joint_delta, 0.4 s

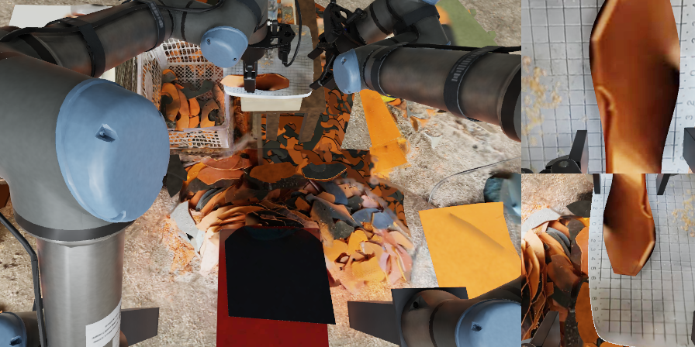R joints -70 -120 -104 -32 122 -65, 605 -158 58, 1 56 -83, 100 -3 0, 87. L joints -112 -132 -79 -59 90 70, 620 -5 11, 0 0 -100, -100 5 0, 64. Camera 74 -9 758, 35 -2 -94, -2 -100 1

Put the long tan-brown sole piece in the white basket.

R500500500500500500501 L500500500500500500478
